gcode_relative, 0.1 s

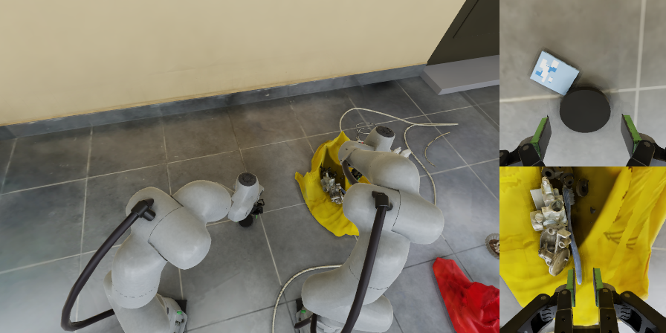R 548 -519 139, 1 1 -100, 37 -93 0, 24. L 403 -18 34, 1 0 -100, 18 -98 0, 86. Camera -128 4 1224, 57 -3 -82, -1 -100 3

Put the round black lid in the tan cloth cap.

T1 G91 G1 X0.0 Y0.0 Z13.8 A0.0 B0.0 C0.0 S24.7
T2 G91 G1 X0.3 Y-0.2 Z-2.9 A0.0 B0.0 C0.0 S85.7
